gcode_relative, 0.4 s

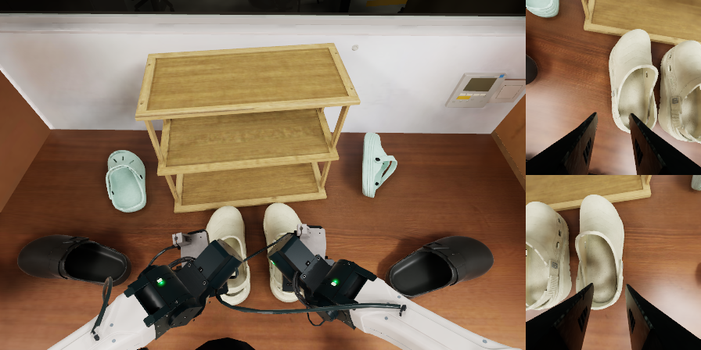R 229 -72 116, 52 5 -85, 1 -100 -6, 42. L 206 141 130, 52 6 -85, 22 -97 7, 41. Camera -11 9 786, 59 1 -80, 2 -100 0

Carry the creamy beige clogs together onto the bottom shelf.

T1 G91 G1 X5.6 Y0.5 Z0.2 A0.9 B-1.2 C-0.4 S42.3
T2 G91 G1 X6.8 Y-11.9 Z-7.9 A0.0 B-2.2 C-1.1 S41.8
